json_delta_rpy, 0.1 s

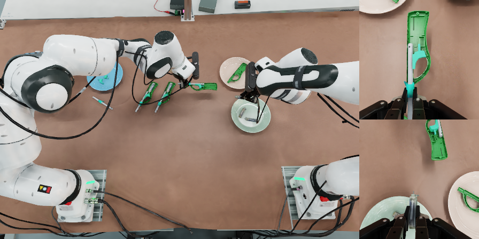R 387 -245 125, 4 37 -93, 99 -15 -1, 13. L 480 21 89, 0 -24 -97, -100 2 0, 12. Camera -40 44 1050, 33 1 -95, -2 -100 -2

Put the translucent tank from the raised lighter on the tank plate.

{"right": {"position": {"x": -3.5, "y": -6.0, "z": -4.2}, "rotation": {"roll": -0.1, "pitch": 0.0, "yaw": -0.3}, "grip": 0.00}, "left": {"grip": 0.00}}
